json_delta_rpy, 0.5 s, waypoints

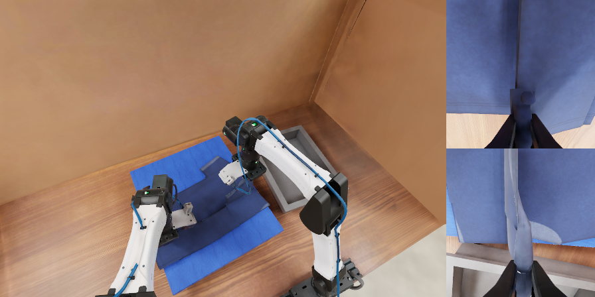R 374 -156 200, 2 -1 -100, 98 18 1, 11. L 315 162 143, 2 15 -99, -100 -8 -3, 11. Camera 30 85 905, 55 -25 -80, -41 -91 0

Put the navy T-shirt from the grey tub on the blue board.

{"right": {"position": {"x": 5.0, "y": 0.7, "z": -11.9}, "rotation": {"roll": 0.0, "pitch": 1.7, "yaw": 1.0}, "grip": 0.00}, "left": {"position": {"x": 9.7, "y": -1.6, "z": -12.0}, "rotation": {"roll": -0.1, "pitch": 2.1, "yaw": 0.0}, "grip": 0.00}}
